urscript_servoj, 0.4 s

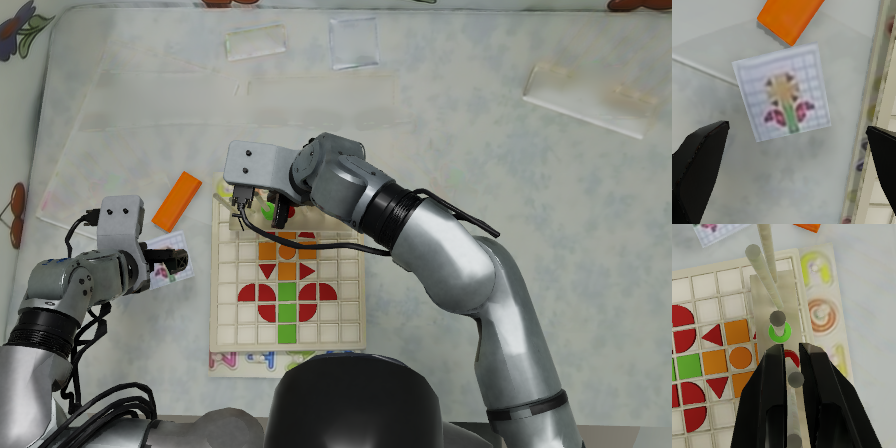R joints -115 -3 87 50 74 42 42, 299 146 131, 0 54 -84, 99 -12 -8, 7. L joints -62 104 -69 0 -112 51 7, 217 322 67, 24 -1 -97, 7 -100 3, 80. Camera 132 -13 876, 17 10 -98, 4 -99 -10
servoj([-2.0072, -0.0584, 1.5206, 0.8721, 1.2889, 0.7358, 0.7271]) # right
rq_move(233) # right
servoj([-1.0742, 1.8228, -1.2123, -0.0018, -1.9548, 0.8934, 0.1274]) # left
rq_move(7) # left

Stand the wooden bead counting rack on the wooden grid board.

servoj([-1.9830, 0.0604, 1.5557, 1.0454, 1.2392, 0.6642, 0.8128]) # right
rq_move(255) # right
rq_move(4) # left
